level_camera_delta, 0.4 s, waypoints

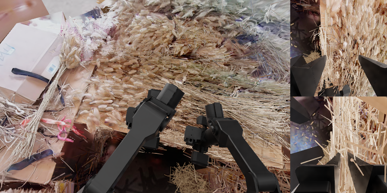R 201 783 172, -24 97 4, 26 2 96, 10. L 25 639 230, -1 93 36, 17 -35 92, 69. Camera 817, 0 90 45, 100 0 0

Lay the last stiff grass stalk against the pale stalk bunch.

R500498500500500500534 L500500500500500500501
